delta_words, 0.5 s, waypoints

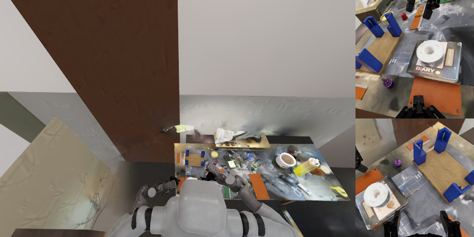R 195 1114 387, -56 69 46, 64 1 76, 70. L -2 1166 355, 79 46 40, 27 33 -90, 0. Camera 1197, -1 76 65, 100 1 0

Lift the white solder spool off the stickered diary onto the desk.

R left 85 down 3 near 31 tipnear 4 ccw 29 tipright 13 L right 3 down 2 near 5 cw 1
